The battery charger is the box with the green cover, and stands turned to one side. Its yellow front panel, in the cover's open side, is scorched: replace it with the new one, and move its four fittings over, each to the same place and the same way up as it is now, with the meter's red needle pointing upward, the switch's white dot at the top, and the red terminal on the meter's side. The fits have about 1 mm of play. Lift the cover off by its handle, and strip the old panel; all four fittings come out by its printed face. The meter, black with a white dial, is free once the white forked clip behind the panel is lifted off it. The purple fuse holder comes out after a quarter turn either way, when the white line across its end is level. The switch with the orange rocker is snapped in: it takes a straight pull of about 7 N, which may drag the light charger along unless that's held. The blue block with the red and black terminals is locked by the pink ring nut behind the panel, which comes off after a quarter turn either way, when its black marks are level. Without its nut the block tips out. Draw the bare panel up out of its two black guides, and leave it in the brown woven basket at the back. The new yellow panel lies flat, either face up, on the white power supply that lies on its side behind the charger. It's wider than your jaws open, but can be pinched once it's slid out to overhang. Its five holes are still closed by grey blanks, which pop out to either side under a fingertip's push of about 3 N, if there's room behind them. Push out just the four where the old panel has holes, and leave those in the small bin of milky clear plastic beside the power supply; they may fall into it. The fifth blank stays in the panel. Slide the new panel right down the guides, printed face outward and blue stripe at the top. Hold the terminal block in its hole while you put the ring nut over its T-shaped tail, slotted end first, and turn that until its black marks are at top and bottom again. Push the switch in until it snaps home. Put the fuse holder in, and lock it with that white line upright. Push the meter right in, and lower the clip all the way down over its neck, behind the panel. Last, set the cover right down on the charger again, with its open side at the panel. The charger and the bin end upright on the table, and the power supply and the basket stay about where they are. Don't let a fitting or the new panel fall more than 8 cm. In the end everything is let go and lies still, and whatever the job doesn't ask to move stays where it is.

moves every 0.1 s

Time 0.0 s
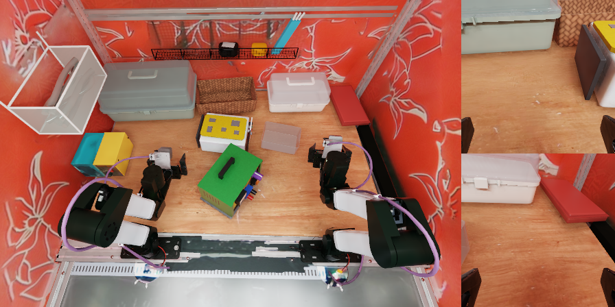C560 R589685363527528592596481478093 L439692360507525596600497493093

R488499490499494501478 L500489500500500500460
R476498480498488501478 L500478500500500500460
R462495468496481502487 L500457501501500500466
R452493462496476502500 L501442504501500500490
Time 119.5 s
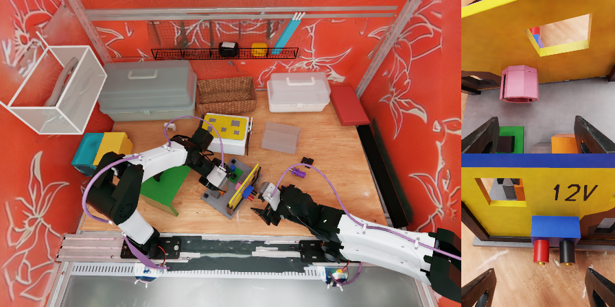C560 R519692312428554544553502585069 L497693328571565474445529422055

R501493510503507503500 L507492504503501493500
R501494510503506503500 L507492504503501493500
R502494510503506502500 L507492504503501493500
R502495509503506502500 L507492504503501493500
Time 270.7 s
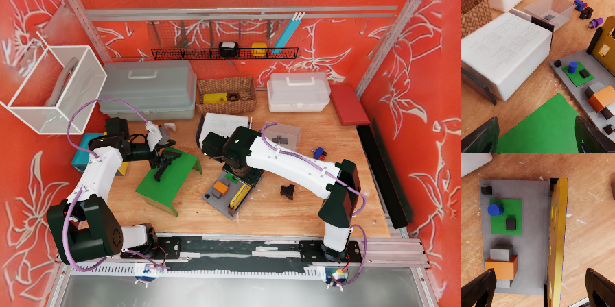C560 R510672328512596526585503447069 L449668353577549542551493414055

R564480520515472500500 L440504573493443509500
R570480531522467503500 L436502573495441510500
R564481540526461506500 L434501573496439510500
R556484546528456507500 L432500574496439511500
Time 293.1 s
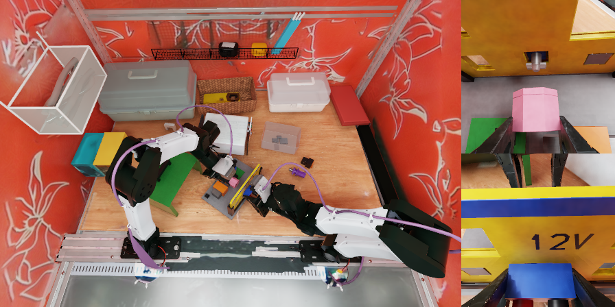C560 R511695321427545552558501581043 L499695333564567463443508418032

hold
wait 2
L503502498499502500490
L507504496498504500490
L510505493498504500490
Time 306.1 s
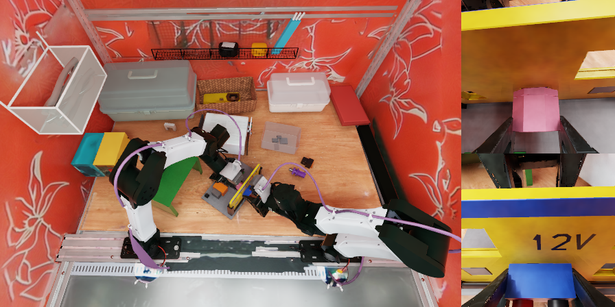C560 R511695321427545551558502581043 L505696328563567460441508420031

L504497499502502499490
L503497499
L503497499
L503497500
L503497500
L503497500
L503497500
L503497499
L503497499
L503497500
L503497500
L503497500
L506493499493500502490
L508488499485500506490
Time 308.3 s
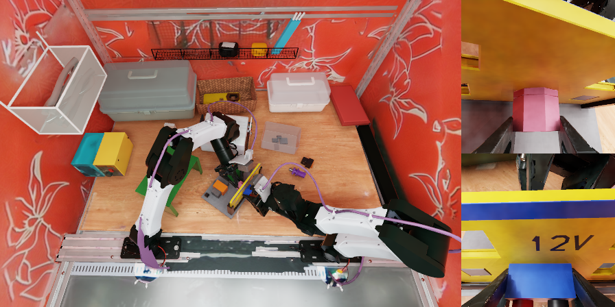C560 R511694322428545553559501581043 L505696329541562433446458427031

R500502497 L502499496492498502490
R500502497 L500504496494498502490
R500502497 L500504496494498502490
R500502498 L500504496494498501490
R500502498 L500504496494498501490
R500502498 L500504496494498502490
R499502497 L500504496494498501490
R500502497 L500504496494498501490
R500502497 L500504496494498501490
R500502498 L500504496494498501490
R500502497 L500504496494498501490
R500502497 L500504496494498501490
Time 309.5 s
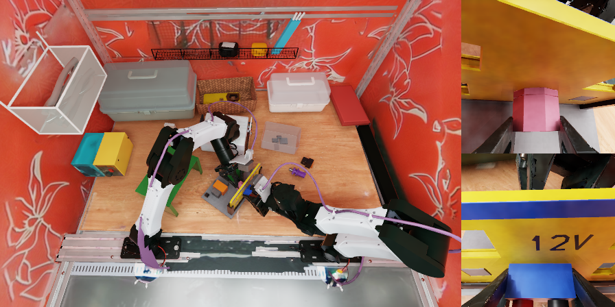C560 R511694322428545552559501581043 L505697329541561433447456427031

R499501497 L500503496494498501490
R500501498 L500502496495499501490
R500501498 L500501496497500501490
L500501497
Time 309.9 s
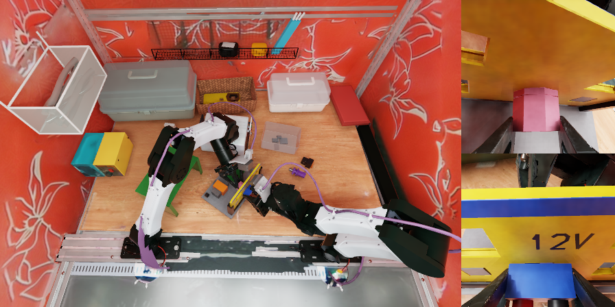C560 R511695322428545552559501581043 L505697328542559431448454428031

R499500498 L500500497
R499500498 L500500497
L500500497
L500500497
L500500497
L500500497
L500500497
L500500497
L500500498
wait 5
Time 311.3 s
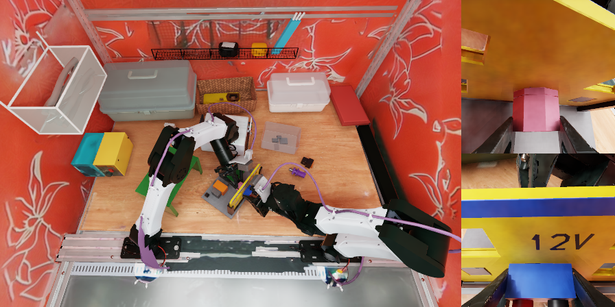C560 R511695321427545552558501581043 L505697328542559431448453429031

R500500500499500499527 L501500499500500501525
R500500500500500499527 L501500499500500500525
R500500500500500499525 L501500499500500500524
L498500503
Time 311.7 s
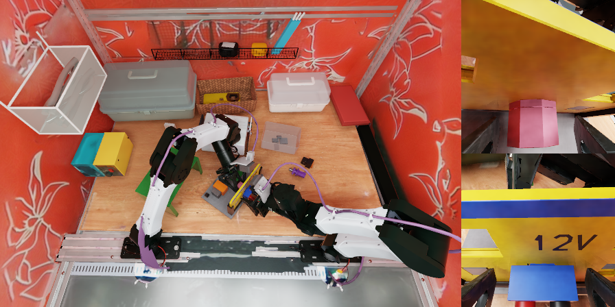C560 R511695321427545551558502582069 L506697326541557429448451430055

L496500506
L495501506
L495501507503499501500
R507497497 L490494514510500497500
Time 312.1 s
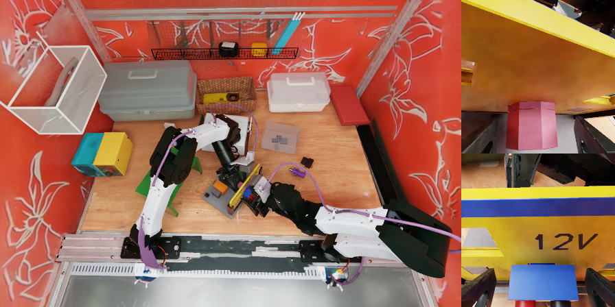C560 R511695321427546551558502582069 L506697326542557429448451430055

R513492492 L485487521517501493500
R518489488 L481483523526501487500
R522493486 L480478525534501481500
R524499486497501495500 L483477522539500476500
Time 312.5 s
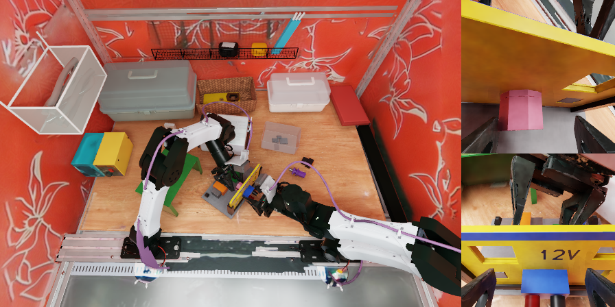C560 R513684318423538552557502582069 L503693327548560436444464425055

R525503487495501492500 L490481521540500473500
R533507501494500489500 L494490518540500474500
R539508516493500488500 L498496519540500474500
R545509524494499490500 L501498520538500475500
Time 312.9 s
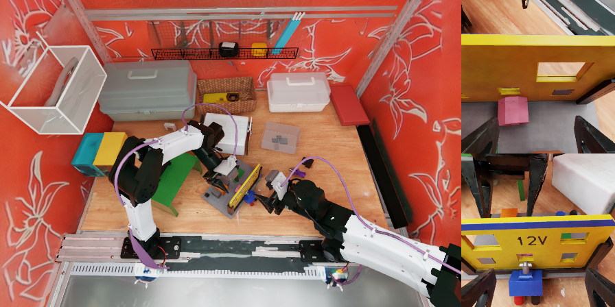C560 R524681322428542555561502579069 L499691324560564452440497420055

R544510518495494492500 L503495522537499476500
R539511510496489495500 L505494524534498478500
R536508509497486496500 L505494523532497480500
R536505513497485497500 L506492524526497484500
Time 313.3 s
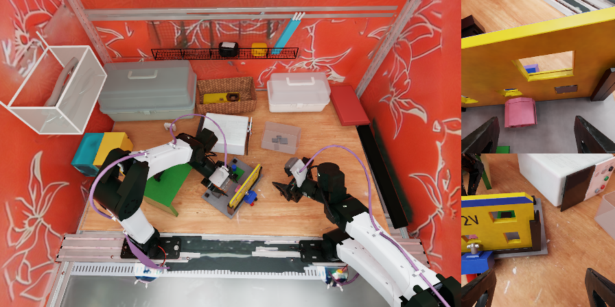C560 R540682331432547557564501577069 L499692324570562465441523422055

R538505517497484498500 L505490524520497488500
R544506521497484499500 L505491524515497492500
R548504523499483500500 L502496520512497496500
R551502526500483500500 L500497517510497497500
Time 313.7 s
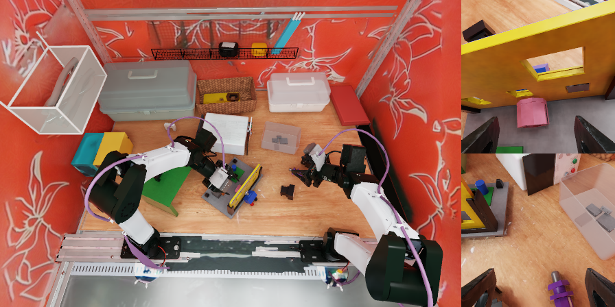C560 R559683344433553551562503579069 L500691325574560469443531424055

R552499527501483500500 L499497516509497498500
R548510523501484501500 L499497516509497498500
R544522517500486503500 L498498515509497498500
R522534501499488505500 L499497515509497498500
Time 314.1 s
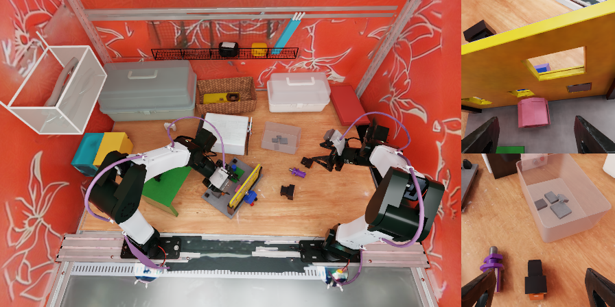C560 R578687356431556546554499584069 L500691325574560469443531424055

R505538492499491506500 L499497515509497498500
R492524487500493506500 L498497515509497498500
R490513488500496507500 L498498515508497498500
R490508488499497507500 L498498515508497498500
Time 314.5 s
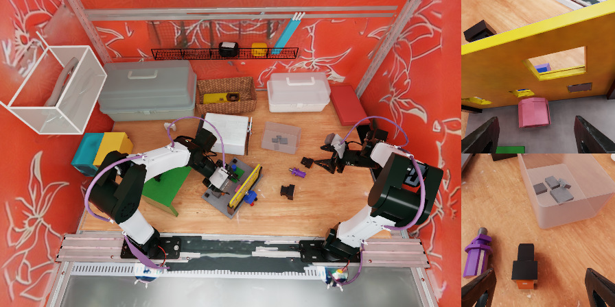C560 R580692357429556543550497587069 L500691326574560469443531424055

R490508488497498508500 L498497515508497498500
R490508487496498508500 L498497515508497498500
R490508487496499508500 L498497515508497498500
R490508487496499508500 L498498515508497498500
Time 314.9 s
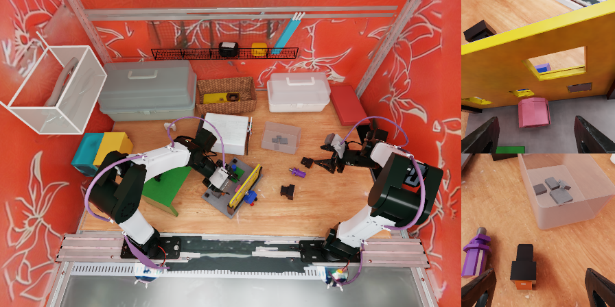C560 R580692357429556543549495587069 L500691326574560469443531424055

R490508487495499508500 L498498515508497498500
R490508487495499508500 L498498514508498498500
R490508487495499508500 L499498512507498499500
R490508487495499508500 L498498511507498499500
R490508487495499508500 L498498511507498499500
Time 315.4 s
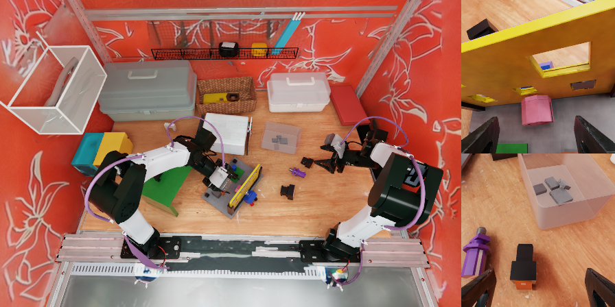C560 R580692357429556543549496587069 L500691326574560470443532424055

R490508487495499508500 L498498511507498499500
R492507488495499508500 L498498511507498499500
R494504491497499506500 L498498511507498499500
R497501495498500504500 L498498511507498499500
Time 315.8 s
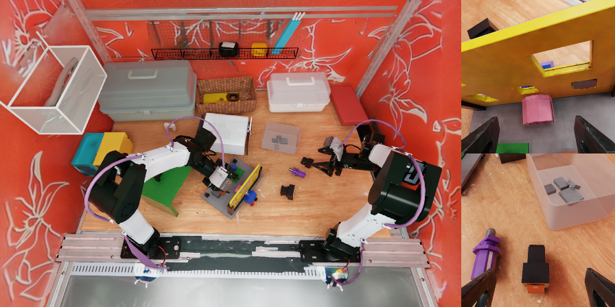C560 R578694355425553541548500588069 L500691327575560471444533424055

R499500496 L498498510507498499500
R500500497 L499498508506499500500
R500500497 L499498506505499500500
R500500497 L499499505504499501500
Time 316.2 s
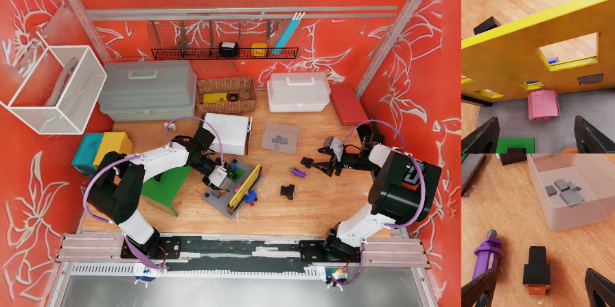C560 R578694355425552541548500588069 L500691328576559473445536425055

R500500497 L499499504503499501500
R500500497 L499500503503499501500
R500500497 L499499503
R500501497 L499499503
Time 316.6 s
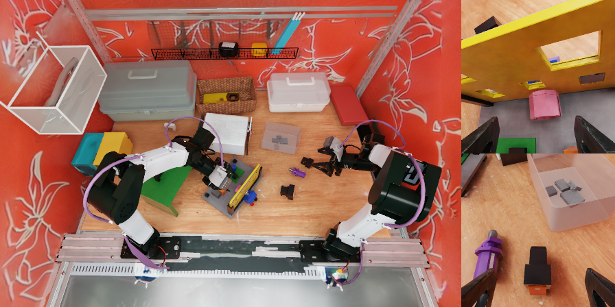C560 R578694355425552540548501588069 L500691329576559473445536425055

R500501497 L499499503
L499499503
L499500503
L499499502
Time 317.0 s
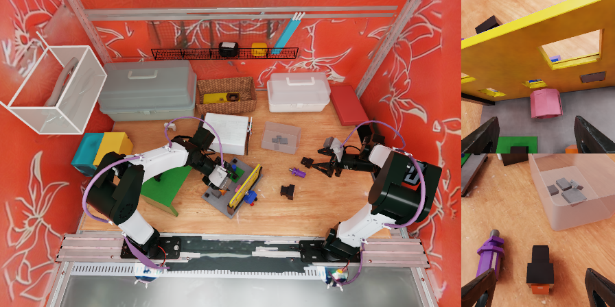C560 R578694354425552540548502588069 L500690329576560474445537425055

L499500502
hold
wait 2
R496486498 L499501501500500501491
R491472496 L499501501500500501491
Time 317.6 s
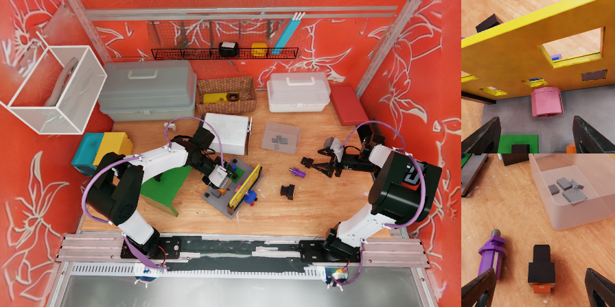C560 R578694353424552540548503587069 L500690329576560475445538425050

R469469483500501498500 L499500500500500501493
R448470472501503497500
R430482461500504497500 L502504502493498506500
R429494461498507497500 L505508504487496512500
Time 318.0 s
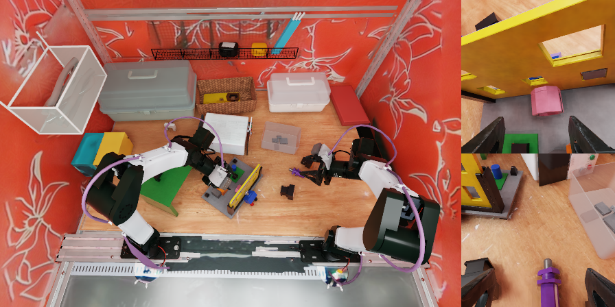C560 R559686340423552537545503589069 L500691330575561475445536425047

R440499473499511496500 L508511504481495514500
R447499481499514496500 L510514502476495515500
R455496490500516496500 L508516495473495516500
R459494495501518497500 L508516492472495517500
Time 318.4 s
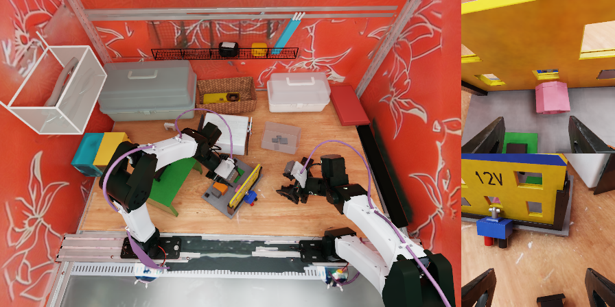C560 R538688325423556532542504591069 L503694333569565467446516418047

R462495500501519497500 L505511492479496513500
R462496502502520497500 L502506492485498509500
R461496502504520498500 L499503491491499505500
R460495501506521500500 L500502493494500502500
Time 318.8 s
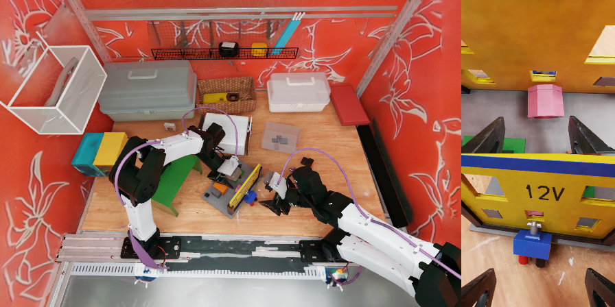C560 R523690315428562531543505590069 L503697331565565461447503415047

R471501507507521503500 L501502495495500501500
R482506514508520505500 L501502495495500501500
R493499523509519507500 L502502495495500501500
R495489524509516508500 L502502495495500501500
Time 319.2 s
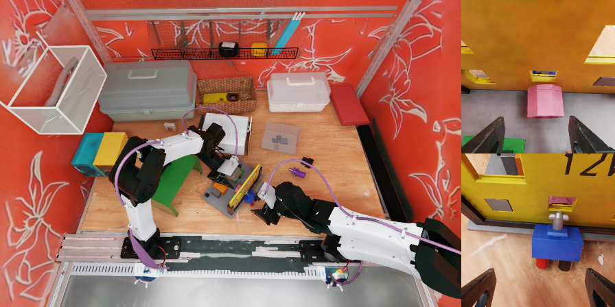C560 R519698312434566535551504586069 L503697331565565461447503415047

R492477523510512509500 L501502495495500501500
R492476520510509509500 L501502495495500501500
R493480517509508507500 L502502495495500501500
R494481516508507506500 L502502495495500501500
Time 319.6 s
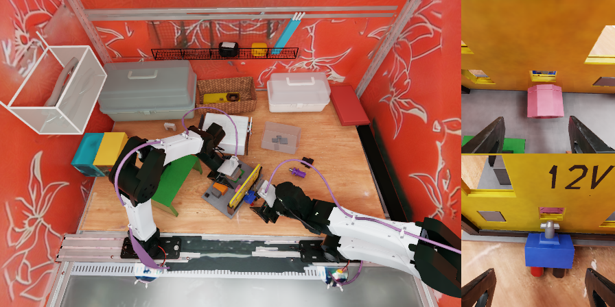C560 R518697314433564539553504584069 L503697331565565461447503415047

R494482515508507506500 L502502495495500501500
R494482515507506506500 L501502495495500501500
R494482515507506506500 L501502495495500501500
R494482514507506506500 L502502495495500501500
R494482513507506506500 L502502495495500501500
R494482514507506506500 L502502495495500501500
R494482514508506506500 L502502496496500501500
R494482514508506506500 L502502495495500501500
R494482514508506506500 L502502496496500500500
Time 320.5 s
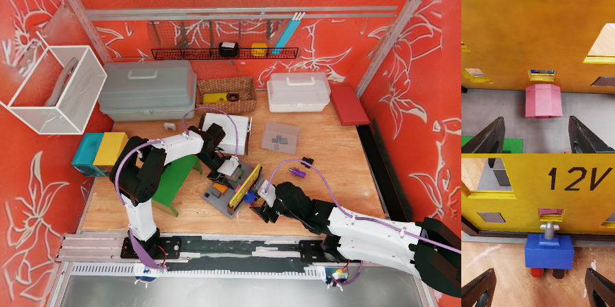C560 R518697314433563539554504584069 L503697331565565461447502415047

R494483514507506506500 L502501496497500500500
R495483514507506505500 L502500497497500500500
R495483514507506505500 L502500497497500500500
R495483514507506505500 L502500497497500500500
R495483514507506505500 L502500497497500500500
R494483514507506505500 L502500497497500500500
R495483513507506505500 L502500497
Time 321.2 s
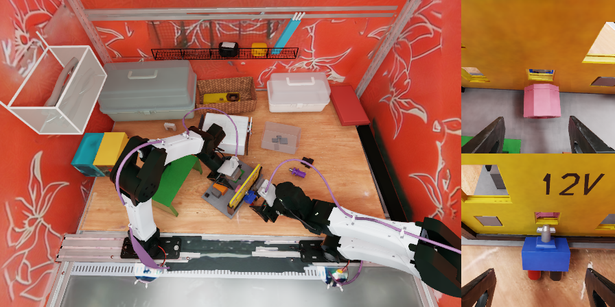C560 R518696315434562542555503583069 L502698331564565460447500415047

R495485511506505505500 L502499498
R495487510505504504500 L503498499
R496487509505503504500 L503497499
R496488508504503504500 L503498500
